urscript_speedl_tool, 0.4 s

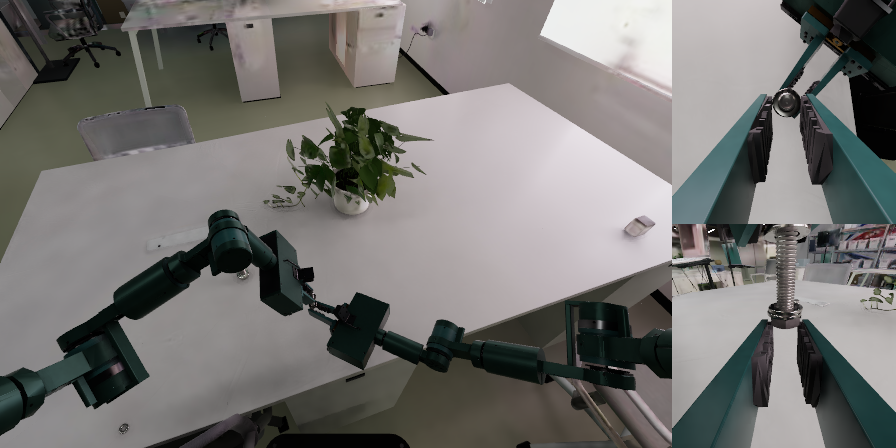R -52 732 367, -87 15 47, 48 1 88, 16. L -70 667 370, 39 92 7, 18 0 -98, 19. Base. Camera 853, 0 75 66, 100 0 0

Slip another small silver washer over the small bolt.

speedl(in_tool([0.000, 0.000, 0.000, 0.00, 0.00, 0.00]), a=5) # right
rq_move(255) # right
speedl(in_tool([-0.012, 0.002, 0.023, -0.01, 0.01, 0.00]), a=5) # left
rq_move(211) # left
set_base([0.000, 0.000, 0.000])
